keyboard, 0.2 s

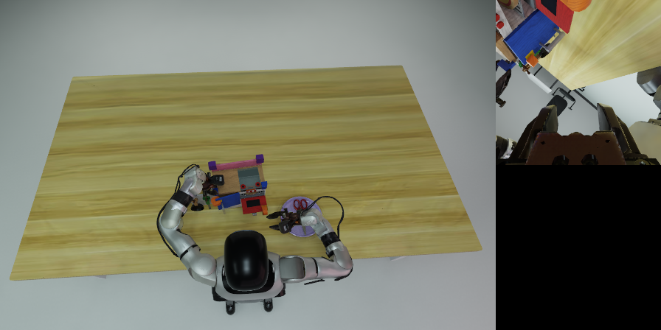R 78 1083 310, -87 48 4, 30 60 -74, 37. L -145 1070 440, 36 93 5, -16 1 99, 23. Camera 1299, -1 89 46, 100 1 0

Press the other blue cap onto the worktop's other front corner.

L> a2 f8 s3 k1 x6
